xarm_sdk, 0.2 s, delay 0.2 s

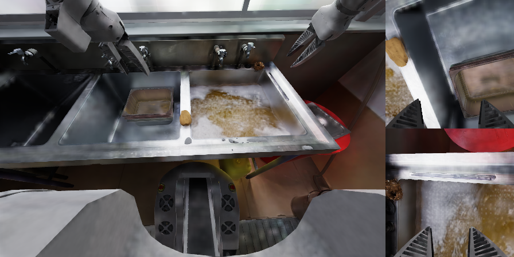R 565 -402 193, 32 3 -95, -94 -9 -32, 49. L 448 229 210, 25 -19 -95, 26 96 -12, 79. Base. Head 0 57. Camera 44 25 449, 55 0 -84, 0 -100 0
right.set_servo_cartesian([565.0, -402.3, 192.8, -161.3, 0.2, -84.6])
right.set_gripper_position(346)
left.set_servo_cartesian([448.5, 229.2, 209.7, -172.8, 16.6, 167.2])
left.set_gripper_position(558)
base.move(0.0, 0.0, 0.0)
head.move(0.0, 57.4)

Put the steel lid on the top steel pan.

right.set_servo_cartesian([565.0, -402.3, 192.8, -161.2, 0.2, -84.7])
right.set_gripper_position(352)
left.set_servo_cartesian([448.6, 229.3, 209.6, -172.8, 16.6, 167.2])
left.set_gripper_position(569)
base.move(-16.1, -12.3, 1.2)
